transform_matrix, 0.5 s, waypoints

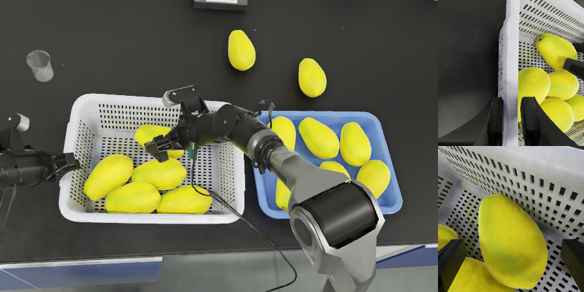R 381 -48 66, 29 47 -83, 52 -81 -28, 84. L 302 150 105, 39 -54 -75, -3 -82 57, 15. Camera -3 -1 859, 42 -17 -89, -6 -99 16
right matrix: 0.804 0.520 0.288 0.381 0.352 -0.808 0.473 -0.048 0.478 -0.279 -0.833 0.066; gripper: 0.084
left matrix: 0.921 -0.028 0.388 0.302 0.200 -0.820 -0.536 0.150 0.333 0.571 -0.750 0.105; gripper: 0.015

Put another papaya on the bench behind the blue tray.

right matrix: 0.796 0.541 0.271 0.378 0.377 -0.794 0.476 -0.039 0.473 -0.277 -0.836 0.042; gripper: 0.048
left matrix: 0.926 -0.027 0.377 0.300 0.192 -0.826 -0.530 0.151 0.325 0.563 -0.760 0.101; gripper: 0.000
